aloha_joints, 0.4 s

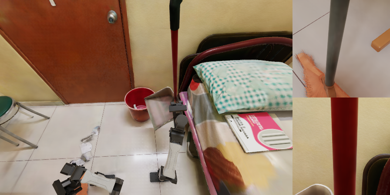R joints -18 82 119 -18 -17 -8, 383 -328 605, 95 -1 30, -8 -97 23, 16. L joints 72 38 59 -83 -46 -53, -62 373 219, -59 54 -61, 69 73 -2, 58. Camera -86 -115 1209, 62 -3 -78, -5 -100 0
[1.248, 0.669, 1.025, -1.447, -0.810, -0.921, 0.78, -0.320, 1.440, 2.073, -0.312, -0.296, -0.142, 0.22]

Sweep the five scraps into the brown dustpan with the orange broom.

[1.237, 0.675, 1.030, -1.463, -0.749, -0.930, 0.78, -0.443, 1.265, 1.735, -0.324, -0.456, -0.049, 0.00]
